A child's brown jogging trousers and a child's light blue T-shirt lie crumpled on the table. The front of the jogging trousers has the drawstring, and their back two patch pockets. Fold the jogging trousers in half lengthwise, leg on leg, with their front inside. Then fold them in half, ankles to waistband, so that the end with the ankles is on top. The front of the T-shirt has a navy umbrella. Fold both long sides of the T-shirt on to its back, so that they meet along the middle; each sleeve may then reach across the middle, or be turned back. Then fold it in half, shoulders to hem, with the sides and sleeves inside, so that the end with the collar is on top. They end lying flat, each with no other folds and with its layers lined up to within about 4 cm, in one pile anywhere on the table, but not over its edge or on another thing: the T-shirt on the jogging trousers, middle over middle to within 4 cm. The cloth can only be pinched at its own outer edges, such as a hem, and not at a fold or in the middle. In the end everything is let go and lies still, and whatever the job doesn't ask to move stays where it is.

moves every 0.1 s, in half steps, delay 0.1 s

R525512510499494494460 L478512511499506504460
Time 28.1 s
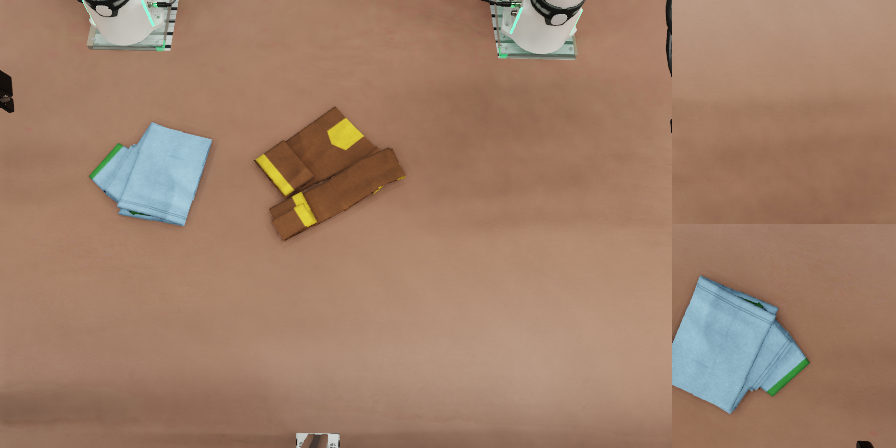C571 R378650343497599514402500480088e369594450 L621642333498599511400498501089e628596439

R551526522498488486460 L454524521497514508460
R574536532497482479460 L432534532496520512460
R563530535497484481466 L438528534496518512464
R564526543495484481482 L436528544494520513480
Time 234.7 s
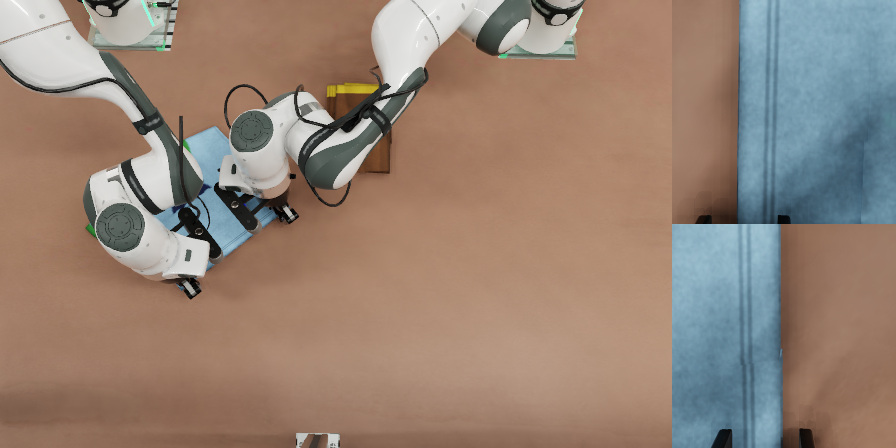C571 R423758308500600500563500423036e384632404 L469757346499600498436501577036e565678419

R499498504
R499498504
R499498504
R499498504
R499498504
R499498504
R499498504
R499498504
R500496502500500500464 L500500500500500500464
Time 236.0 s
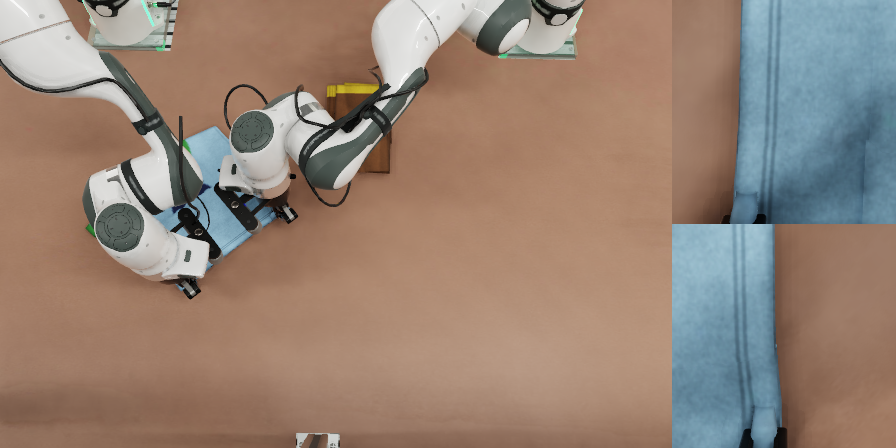C571 R423758307500600499563499423012e384632404 L469757346499600499436500576012e565678419

R501496504502500500488 L500500502500500500488
R501496504502500500488 L500500502500500500489
R499496504
R499496504
R499496504
R500496502
hold
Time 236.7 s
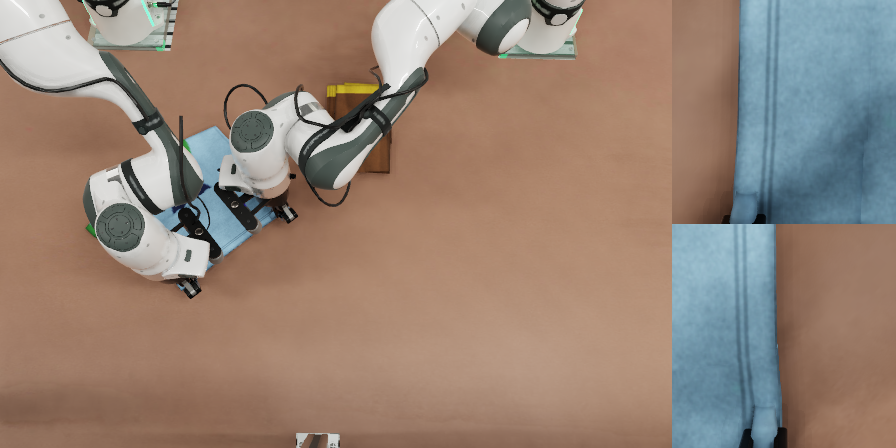C571 R423758308500600500564500423012e384632404 L469757346499600499436500577012e565678419

hold
hold
hold
hold
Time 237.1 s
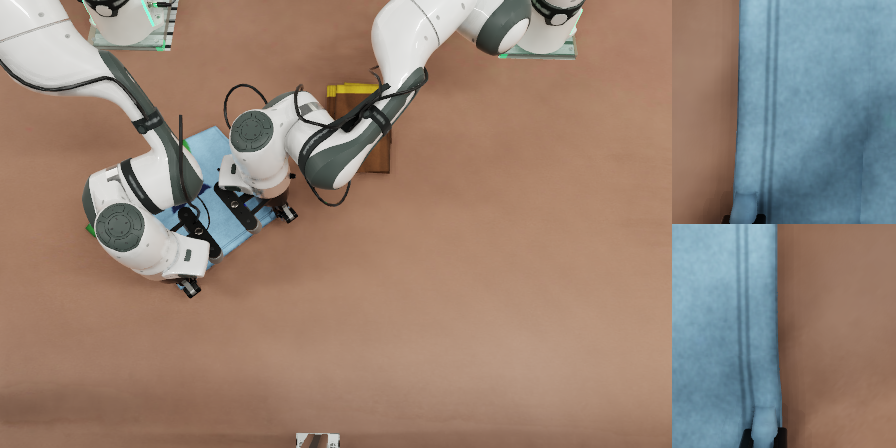C571 R423757308500600500564500423012e384631404 L469757346499600499436500577012e565678419

hold
R500496500 L502494500
R500492500 L502490500
R502476500 L504474501
R504462503 L506458501
R512438504 L516432501498500498490
R517418505496502497490 L526410500499502496490e504338511
R525400506495506495490 L544390501497504493490e511306518
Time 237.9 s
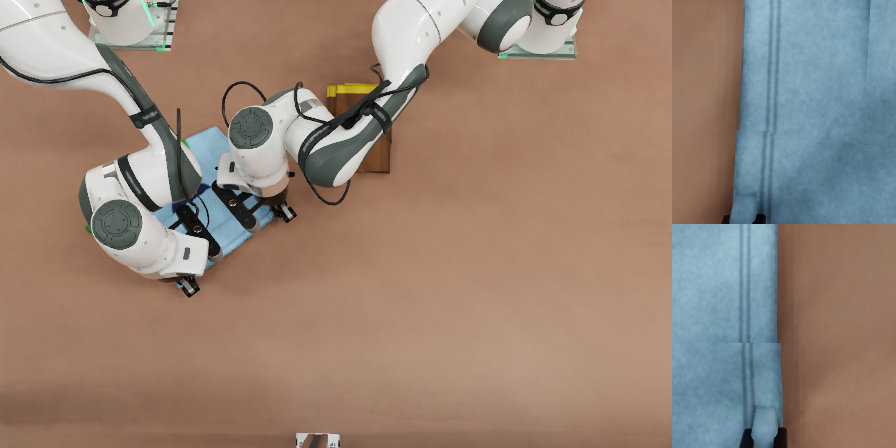C571 R424751307500600500564500423012e383629406 L469753345498600497435501576012e565674419

R533388509495508493490 L562374504497506491490
R536386516495508493490 L576368504496508489490
R540386519495508493490 L585372504494510487490
R543386519491512491490 L589378500490514484490
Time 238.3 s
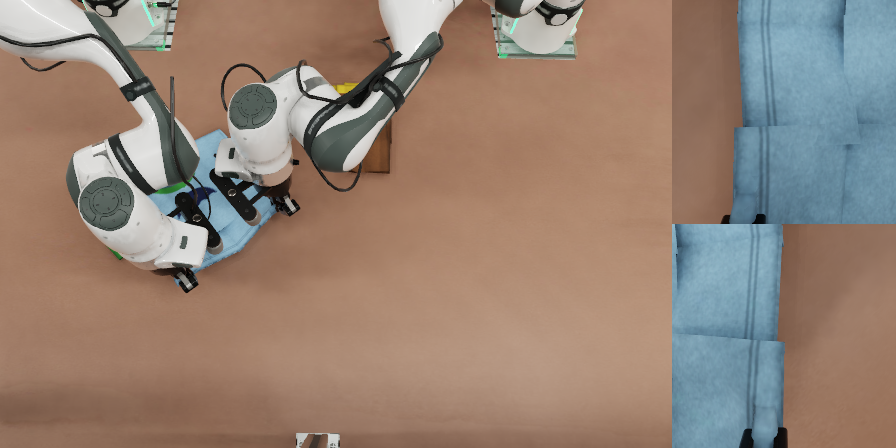C571 R428734306501600496562496421012e383622411 L473735342498600496436502577012e566654421

R547388520488516488490 L590384496484520483490
R549388520486518486490 L590386492481522481490
R549388522486518486490 L590384492481522481490
R550388518486518486490 L589384488481522483490
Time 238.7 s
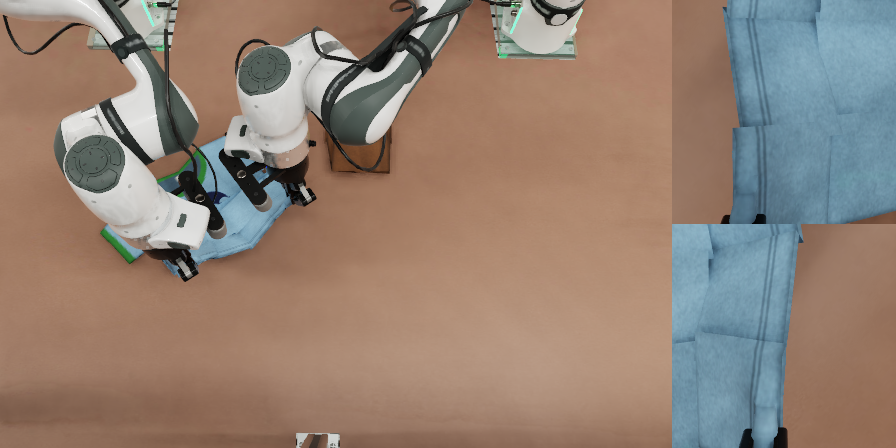C571 R435716307505599489556489418012e383615417 L483717339502599490442510581012e571636424

R550388514484518485490 L589382486481522483490
R553388509484518485490 L590384480481522483490
R554390507484518485490 L589384478481522483490
R554392503482520487490 L585384473479522482490
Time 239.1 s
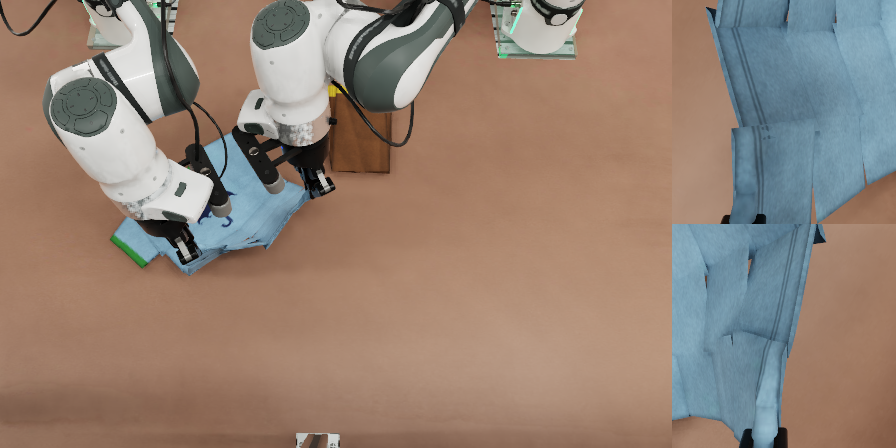C571 R442698307508598481547479414012e383608425 L493699334506598481450520584012e577624429

R553394498480522487490 L584384471477524482490
R552394490478522488490 L582386467476526484490
R550394482475522490490 L581388462474526484490
R547394475473524492490 L578388456474528486490
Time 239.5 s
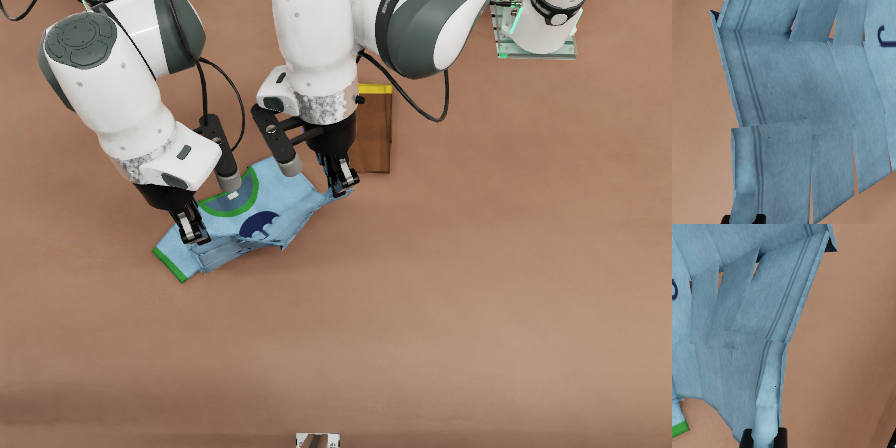C571 R450681308511595471536469412012e384604431 L504682327508595470460531586012e583616432

R545394471473524492490 L574390453472528485490
R548396467471524491490 L573392449472528485490
R548398465471524491490 L571394447472528487490
R551400462471524491490 L570396440472528487490
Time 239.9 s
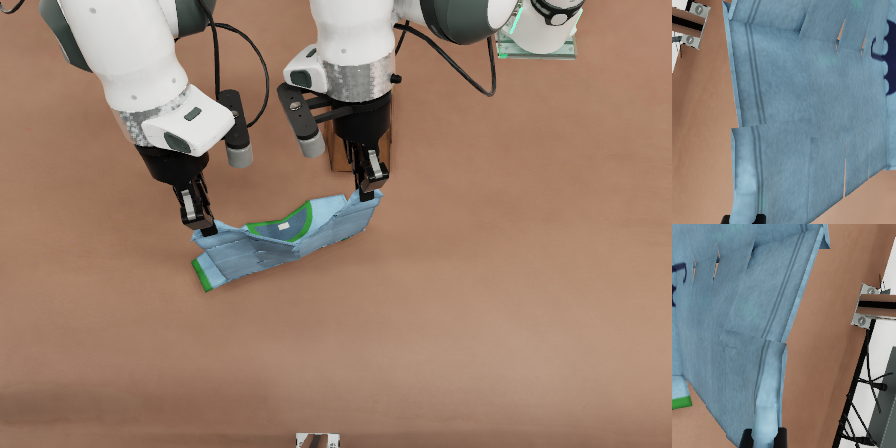C571 R457665306510591459524458413012e386602435 L514665319508590458472543586012e590609435

R553402460471522491490 L571398437472530487490
R556406456473522494490 L569406436471528489490
R558412453474520496490 L565412436473526490490
R559426449478518498490 L561424439475524490490
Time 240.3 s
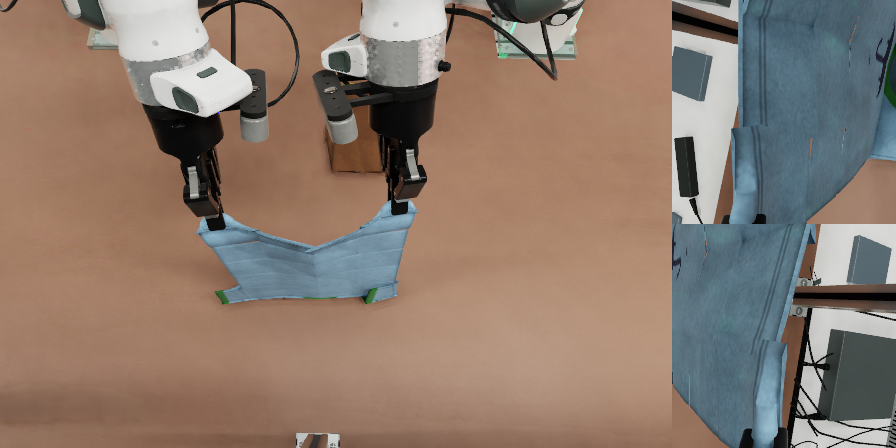C571 R464649303507584446512445417012e389603436 L524650307504584446483554582012e596605437

R562440443480518499490 L554432442477522490490
R558454441482516499490 L547442447479522493490
R556462442482514499490 L540448452481520493490
R551470446484512499490 L535456459483518493490
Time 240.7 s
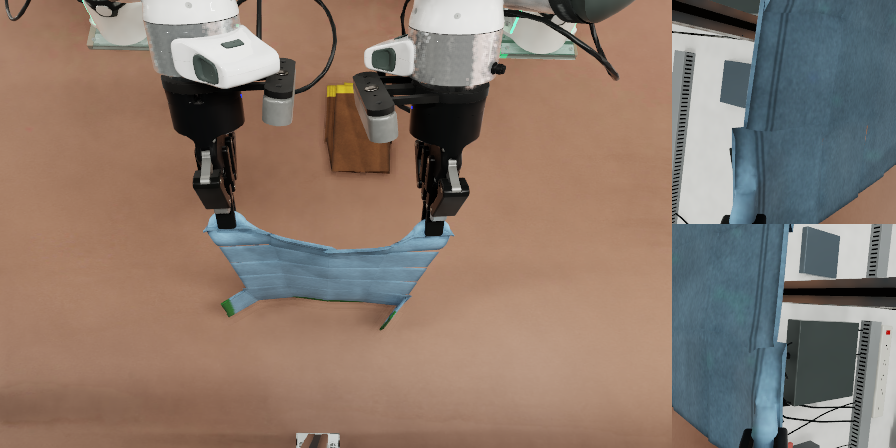C571 R470638299502578438504438422012e394606433 L532640297500578437491562578012e600604436

R546472451486510500490 L529462468485516493490
R541478458488510500490 L522468477487514494490
R536480463488508500490 L515474484491512494490
R531488469490506500490 L509480493493510495490
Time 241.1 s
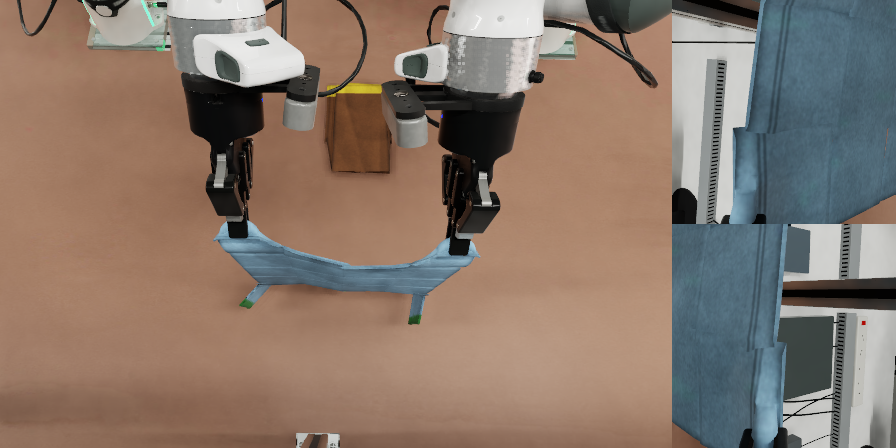C571 R474634295499575434499434425012e399612429 L537635290497574432496568574012e602603435

R527494474492502501490 L504484499495510495490
R520498477494502501490 L499488504497508495490
R517502481 L497490508496508497490
R515502484 L494492509496506497490
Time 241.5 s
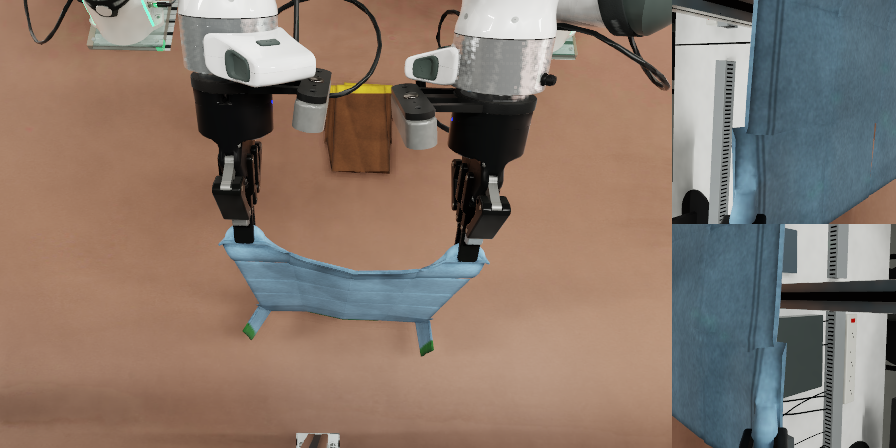C571 R476632293498574432497432427012e402615427 L539633288497572431498569572012e603603435

R514504486 L494492509498506498490
R514506488 L496494510498506498490
R514506488 L496494510498506498490
R514506490 L496496510
